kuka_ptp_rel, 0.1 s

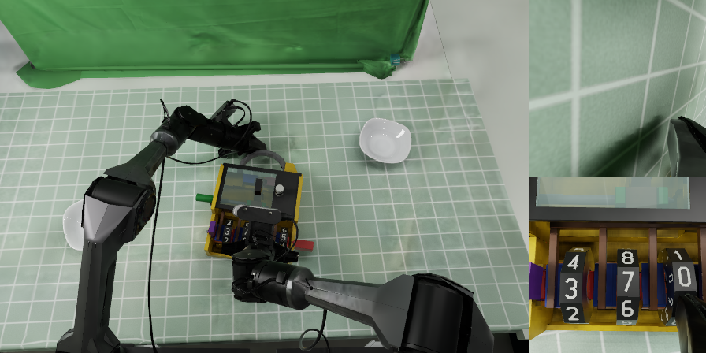R joints 68 105 -68 -35 55 98, 224 0 79, 47 -8 -88, -12 -99 2, 0. L joints -14 142 -108 -60 54 12, 491 8 20, 13 -75 -64, 10 -63 77, 0. Camera -1 -1 860, 44 0 -90, 0 -100 0

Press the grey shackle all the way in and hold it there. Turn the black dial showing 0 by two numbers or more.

R: PTP_REL {A1 -0.02, A2 -0.49, A3 -0.52, A4 -0.18, A5 0.61, A6 -0.23}
